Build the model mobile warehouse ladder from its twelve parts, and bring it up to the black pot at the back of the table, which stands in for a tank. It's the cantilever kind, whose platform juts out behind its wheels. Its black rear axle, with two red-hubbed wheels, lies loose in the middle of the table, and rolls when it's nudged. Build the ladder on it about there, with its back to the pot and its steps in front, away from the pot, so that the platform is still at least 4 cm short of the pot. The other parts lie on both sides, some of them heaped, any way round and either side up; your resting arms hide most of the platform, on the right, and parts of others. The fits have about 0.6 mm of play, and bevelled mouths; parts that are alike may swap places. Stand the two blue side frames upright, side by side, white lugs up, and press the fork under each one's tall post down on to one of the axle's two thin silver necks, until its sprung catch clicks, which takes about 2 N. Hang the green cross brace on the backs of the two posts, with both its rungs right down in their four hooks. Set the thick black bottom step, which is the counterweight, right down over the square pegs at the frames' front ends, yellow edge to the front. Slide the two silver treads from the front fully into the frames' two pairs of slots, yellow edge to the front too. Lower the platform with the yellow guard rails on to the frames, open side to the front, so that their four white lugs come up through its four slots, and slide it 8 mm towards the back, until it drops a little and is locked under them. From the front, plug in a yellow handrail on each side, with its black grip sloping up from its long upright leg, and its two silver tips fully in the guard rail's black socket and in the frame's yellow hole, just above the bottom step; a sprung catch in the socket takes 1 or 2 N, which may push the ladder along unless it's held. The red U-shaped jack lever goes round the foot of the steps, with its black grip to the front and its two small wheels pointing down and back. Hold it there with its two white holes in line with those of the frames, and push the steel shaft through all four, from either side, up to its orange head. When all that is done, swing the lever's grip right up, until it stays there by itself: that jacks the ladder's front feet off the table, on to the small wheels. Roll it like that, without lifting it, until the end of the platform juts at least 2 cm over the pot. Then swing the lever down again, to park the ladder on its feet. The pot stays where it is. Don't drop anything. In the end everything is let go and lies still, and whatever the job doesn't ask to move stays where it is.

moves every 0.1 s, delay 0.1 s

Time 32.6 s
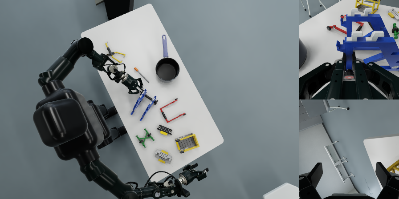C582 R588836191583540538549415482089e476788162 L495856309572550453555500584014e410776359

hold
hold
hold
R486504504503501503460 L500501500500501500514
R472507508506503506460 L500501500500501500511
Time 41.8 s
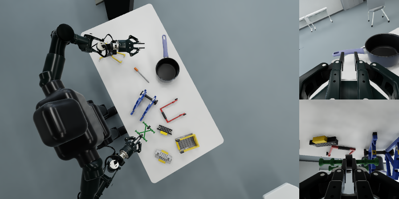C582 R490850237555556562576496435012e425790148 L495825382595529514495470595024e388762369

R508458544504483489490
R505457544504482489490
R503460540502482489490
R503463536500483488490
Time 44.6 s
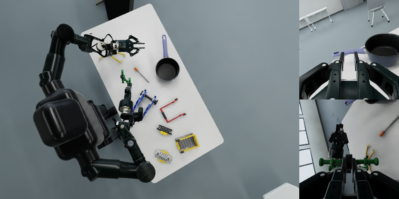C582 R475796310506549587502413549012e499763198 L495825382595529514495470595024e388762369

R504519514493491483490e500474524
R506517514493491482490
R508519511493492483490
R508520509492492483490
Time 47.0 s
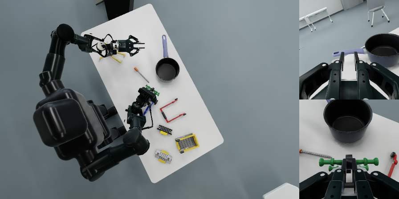C582 R508838311536576555417500555012e490745232 L495825382595529514495470595024e388762369

R497508494
R497509494
R497507495
R497505497
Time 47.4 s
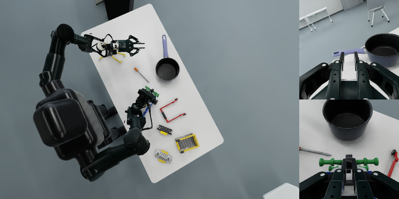C582 R507841310536576555417500555012e490746232 L495825382595529514495470595024e388762369

R498502498
R499502498
R499502498
R499501498
R499501499
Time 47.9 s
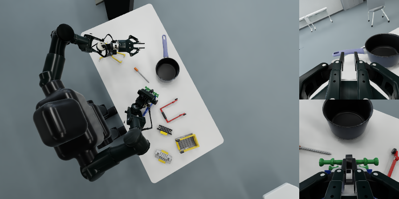C582 R507841309536576554417500555012e490747232 L495825382595529514495470595024e388762369

hold
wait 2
R498500498
R496501495
R495501493
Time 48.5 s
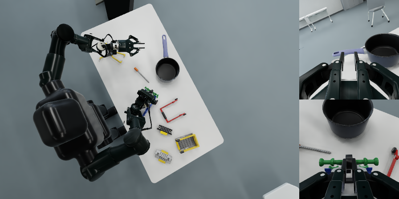C582 R506842308536576554417500555012e490746232 L495825382595529514495470595024e388762369

R496500492
R497501494
R497503495
R498505497
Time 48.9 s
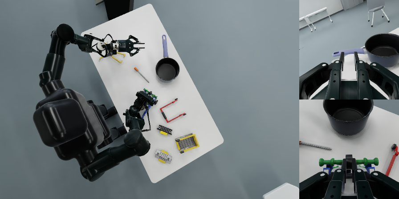C582 R505842306536576554416500555012e491746231 L495825382595529514495470595024e388762369

R499508498e498502505
R500505499e497500505
R499504500
R500505501
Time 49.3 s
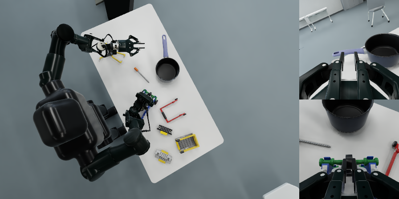C582 R504845305536576554417500555012e490747232 L495825382595529514495470595024e388762369

R499504500
hold
hold
hold
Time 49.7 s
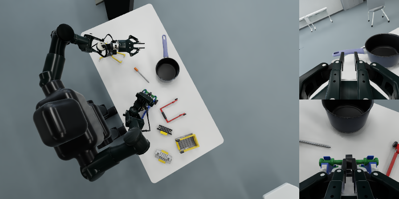C582 R504845305536576554417500555012e490747233 L495825382595529514495470595024e388762369

hold
R499501499499500500514
R499501499499500500508
R500501500499500500506
hold
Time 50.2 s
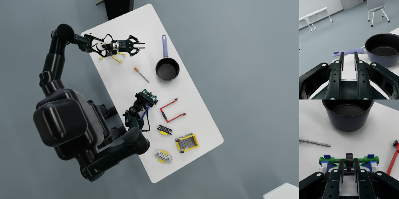C582 R504846305536577553417500555020e490747233 L495825382595529514495470595024e388762369

hold
hold
R499490497
R497481493501500500500
R495474491
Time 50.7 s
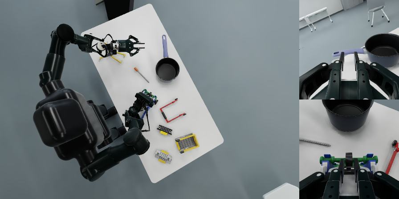C582 R503844304536577553417501555020e490745232 L495825382595529514495470595024e388762369

R494471489
R497476488503504503540
R500483487504508506540
R504492485505511509528e502490485
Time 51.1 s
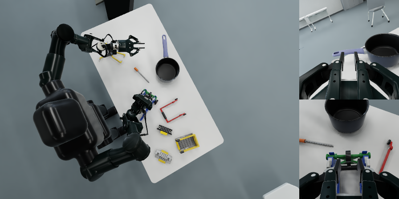C582 R501835299535576554419496558041e491738226 L495825382595529514495470595024e388762369

R506497486507513511510e503494484
R508500485507513511500
R507502485507513512500
R506502485507514513500
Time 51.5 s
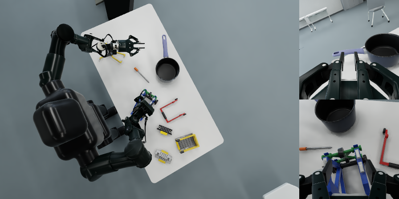C582 R503833294534577555430481569060e492736220 L495825382595529514495470595024e388762369

R506502484507514513500
R506503484506513512500
R507504484506514512500
R507504485507514513500
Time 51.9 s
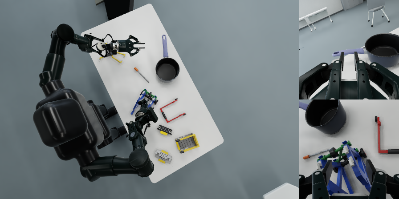C582 R506834287530577556453461579060e496740208 L495825382595529514495470595024e388762369

R506504485507514513500
R506505484507514512500
R506505484507513512500
R506505484506514513500
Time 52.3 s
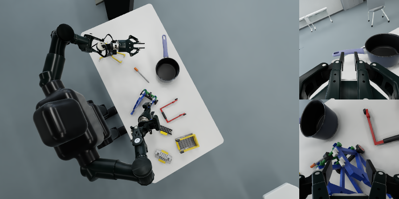C582 R508836282528577558474448582060e497744200 L495825382595529514495470595024e388762369

R507505484506514512500
R507505485507513512500
R507507484507514512500
R509507484507514512500
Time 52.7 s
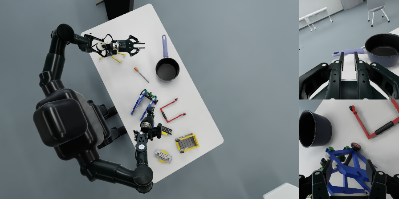C582 R511838276525576560503437578060e497748189 L495825382595529514495470595024e388762369

R508507484506514512500
R508507483506514512500
R507507484507514512500
R508508483506514512500
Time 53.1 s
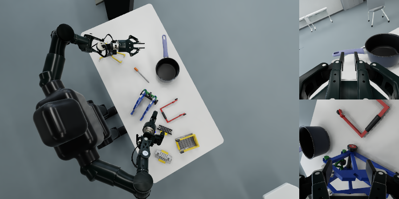C582 R513840270523575563529433569060e496752182 L495825382595529514495470595024e388762369

R508508483506514512500
R508508484506514512500
R508509483506514512500
R508509484506514512500
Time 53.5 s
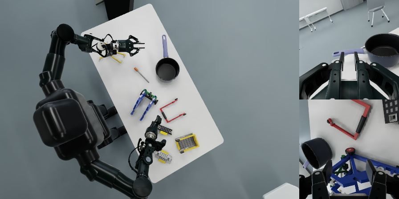C582 R516843264522573565554435554060e494755175 L495825382595529514495470595024e388762369

R508509483506514512500
R508509484506514512500
R508510483506514511500
R508511483506514511500
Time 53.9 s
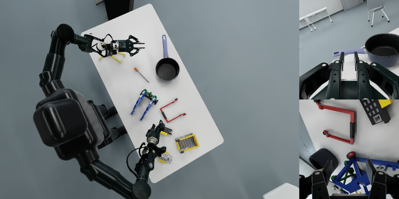C582 R518847258522571567574443536060e491757171 L495825382595529514495470595024e388762369

R507512483506514512500
R507511483506514512500
R507511483506514512500
R508512483506513512500
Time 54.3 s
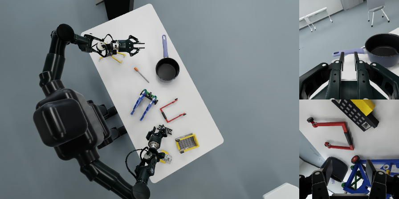C582 R521851252524568569588455514060e490760168 L495825382595529514495470595024e388762369

R507513483506513512500
R507513483506514511500
R506513483505514512500
R506513483505513512500
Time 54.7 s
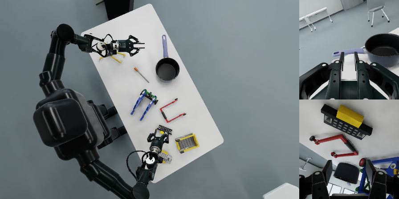C582 R524856245526566570595471492060e488763166 L495825382595529514495470595024e388762369

R506512485506512510500
R503509490503508507500
R502509491502506506500
R503507493503506506500
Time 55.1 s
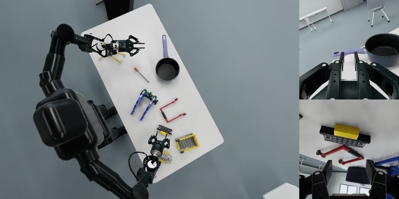C582 R526860240527565571596485477060e487766165 L495825382595529514495470595024e388762369

R503508492503506505500
R502506494503505504500
R502506494502505504500
R502505495502505504500
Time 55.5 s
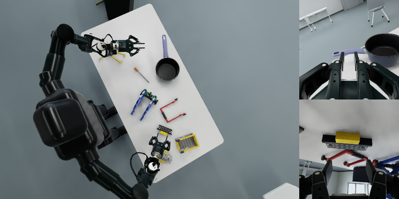C582 R527862238528564571595493469060e487768165 L495825382595529514495470595024e388762369

R502505495502504504500
R501505496501503503500
R501503498
hold
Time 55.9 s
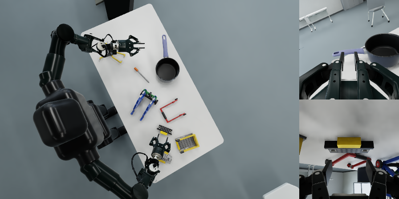C582 R528864236529564571593499463060e487770165 L495825382595529514495470595024e388762369

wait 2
R502510503
R503518506
R500515506
R500513505501500501500
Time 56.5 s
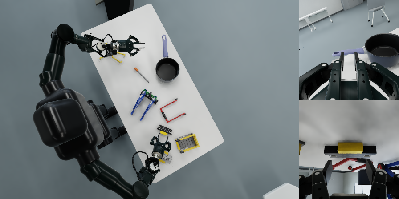C582 R529868237529564571593498463060e487773167 L495825382595529514495470595024e388762369

R501512505
R500512505
R500507504
R500506503
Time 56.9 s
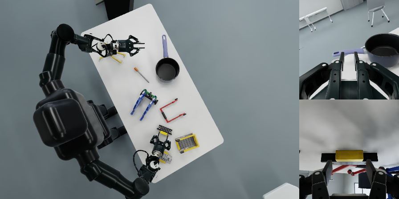C582 R529873239529564571593499463060e488778170 L495825382595529514495470595024e388762369

R501506503
R501507503
R500504502
R500504502
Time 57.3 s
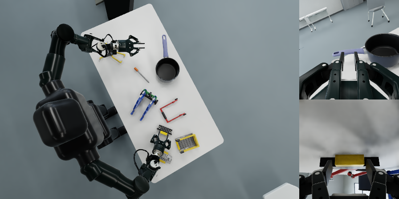C582 R529875240529564571593499463060e488780172 L495825382595529514495470595024e388762369

R501505502
R500505502
R500502501500500500460
R500500501500500500460
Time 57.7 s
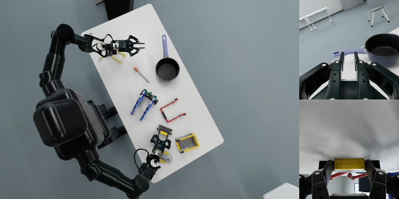C582 R530877240529564571593499463060e488781173 L495825382595529514495470595024e388762369

R500500500500500500460
R500500500500500500460
R500500500500500500460
hold
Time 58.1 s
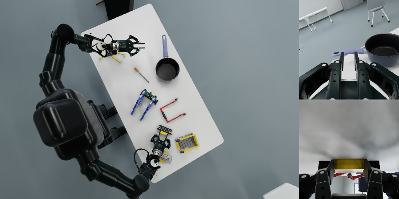C582 R529877240529564571593499463051e488781172 L495825382595529514495470595024e388762369

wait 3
R499490497
R498480494
R498472490
R496469488
R484476491500501499490
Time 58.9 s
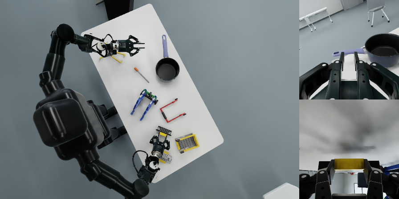C582 R527870238528564571593500463051e487775168 L495825382595529514495470595024e388762369

R474482495501502499490
R478491499
R477495501500502501490
R471496504500503500490
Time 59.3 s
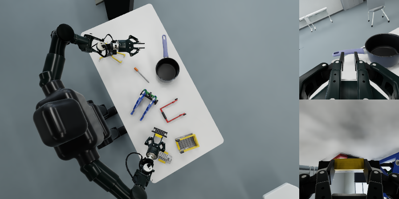C582 R520864236530564571592500462051e485769163 L495825382595529514495470595024e388762369

R461496506
R464496507500503501490
R465495509500504501490
R462495510
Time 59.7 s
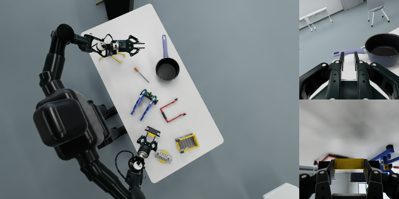C582 R506863238534565568590499457051e483768160 L495825382595529514495470595024e388762369

R476498506
R478498510501502501490e496510498
R474496514500504500490e496516500
R462495518501503502490
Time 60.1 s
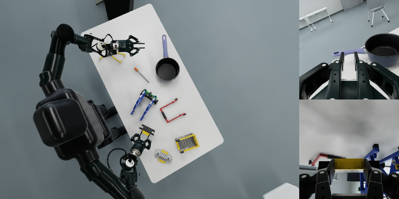C582 R496861241536565567589498454051e482771160 L495825382595529514495470595024e388762369

R466495522501503501490
R468495526501503501490
R469494528501503501490e459547486
R474496528501505502490e440555484
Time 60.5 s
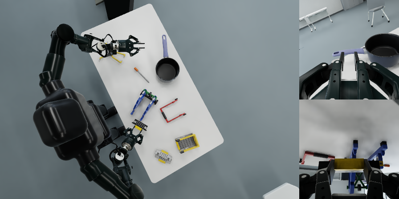C582 R484859251540564566587497450051e478782161 L495825382595529514495470595024e388762369

R478501523500506504490
R480500522501505504490
R490503519502503502490e466529509
R496508515502502502490
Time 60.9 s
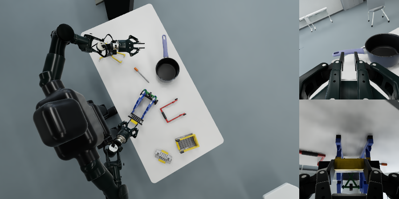C582 R478859260542565563584498446051e459800160 L495825382595529514495470595024e388762369

R499509510
R501506508e484511505
R502506505e481509503
R500508501
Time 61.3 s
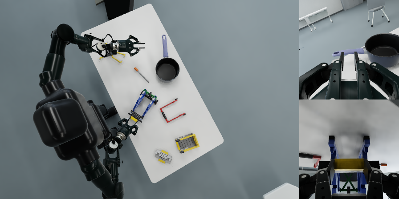C582 R477862264542565563584499445051e454805162 L495825382595529514495470595024e388762369

R500507502
R502505504e486507503
R502505504e482507504
R499505501
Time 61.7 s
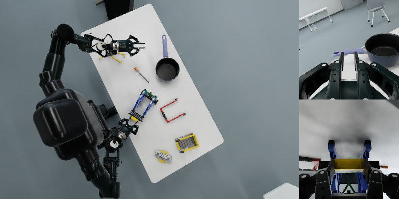C582 R478865265542565563584499445051e449808163 L495825382595529514495470595024e388762369

R499502501
R501498502
R501498502
R500498502e495501501
R500498502
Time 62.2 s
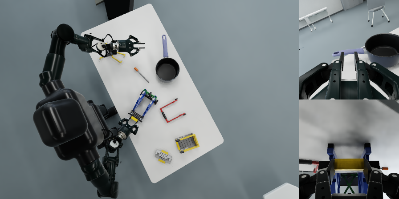C582 R478867264542566563583500445051e446809164 L495825382595529514495470595024e388762369

hold
hold
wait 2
R502502502500501499490
R503505503
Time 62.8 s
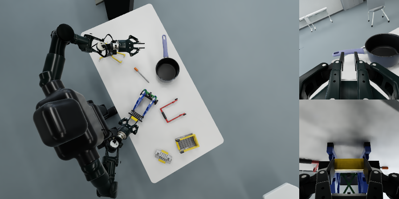C582 R478866265542565563583500444051e445809164 L495825382595529514495470595024e388762369

R502508502
R501508502e487504503
R500506501e484504503
R499508499
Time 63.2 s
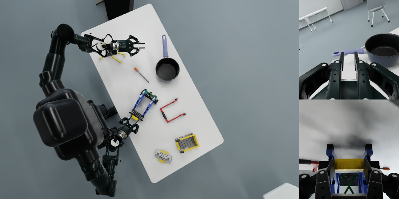C582 R479868266543564563583499444051e443811165 L495825382595529514495470595024e388762369

R499509499
R500506499
R500503499
Re494501501
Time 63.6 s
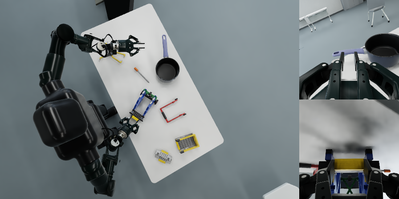C582 R479871266543565563583499444051e441811166 L495825382595529514495470595024e388762369

Re494501501
R499502499
hold
hold
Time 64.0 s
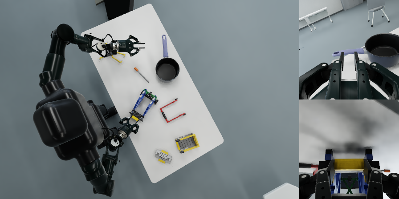C582 R479871266543565563583499444051e440811166 L495825382595529514495470595024e388762369

hold
hold
hold
hold
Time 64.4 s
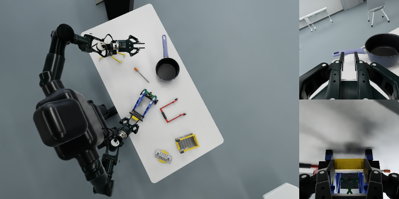C582 R479871266543565563583499444051e440811166 L495825382595529514495470595024e388762369

R500500500501500500514
R500500500501500500508
R500500500500500500506
hold
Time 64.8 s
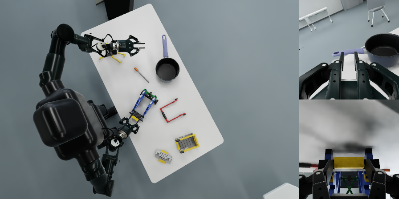C582 R479871266543564563583500444059e439811166 L495825382595529514495470595024e388762369

hold
hold
R498492495
R495484491
R492478487
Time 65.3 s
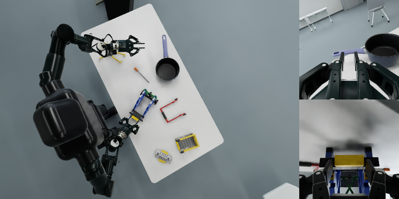C582 R478869265543564563583500444059e439810165 L495825382595529514495470595024e388762369

R491475484499500499500
R499478482497498495500e490486484
R507483482496496491500e494486485
R514489482495495488500
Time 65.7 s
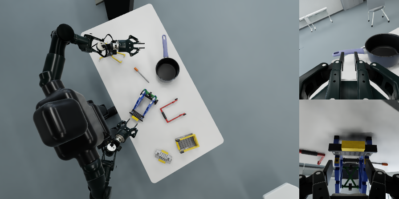C582 R477859259546563563584493446059e437805158 L495825382595529514495470595024e388762369

R518492482493493485500
R519493483492491485500
R518493485493490486500
R515495486493488487500
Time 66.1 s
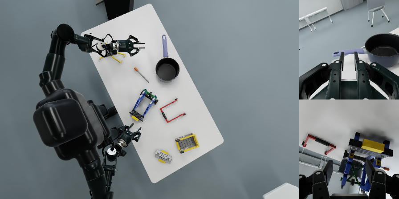C582 R485855252552559562585471456059e441799153 L495825382595529514495470595024e388762369

R511499485492487488500e516480488
R512500483491487488500e515478489
R514500481490487488500
R516499481490487487500
